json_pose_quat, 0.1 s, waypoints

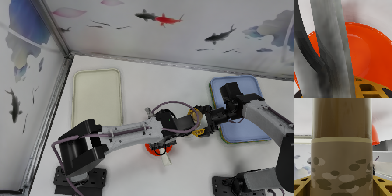R 212 -112 113, -20 84 -51, -97 -24 -1, 57. L 147 11 64, 5 3 -100, 27 -96 -2, 12. Camera -24 60 874, 40 1 -91, 6 -100 2
{"right": {"position": [0.212, -0.112, 0.113], "rotation": [0.310, -0.686, 0.532, 0.387], "gripper": 0.057}, "left": {"position": [0.147, 0.011, 0.064], "rotation": [0.013, -0.991, -0.134, -0.025], "gripper": 0.012}}

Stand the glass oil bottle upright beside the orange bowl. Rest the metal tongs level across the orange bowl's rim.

{"right": {"position": [0.209, -0.113, 0.105], "rotation": [0.291, -0.693, 0.536, 0.384], "gripper": 0.016}, "left": {"position": [0.144, 0.011, 0.052], "rotation": [0.011, -0.991, -0.134, -0.026], "gripper": 0.000}}
